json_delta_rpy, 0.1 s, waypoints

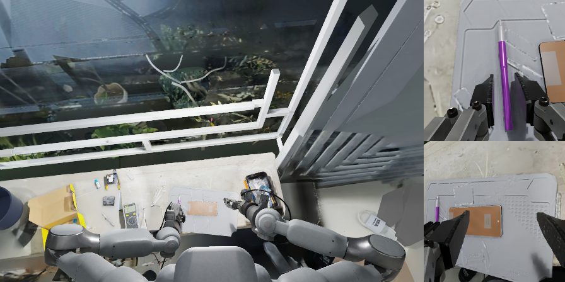R 369 -90 144, 44 36 -82, -5 -91 -42, 70. L 361 162 18, 56 -1 -83, -5 -100 -2, 21. Camera 52 10 1366, 45 -1 -89, -1 -100 1

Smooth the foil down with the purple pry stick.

{"right": {"position": {"x": -0.2, "y": 0.6, "z": 0.1}, "rotation": {"roll": 0.1, "pitch": 0.1, "yaw": 0.0}, "grip": 0.70}, "left": {"position": {"x": 4.9, "y": 1.6, "z": 35.3}, "rotation": {"roll": -1.0, "pitch": -0.9, "yaw": -0.5}, "grip": 0.37}}
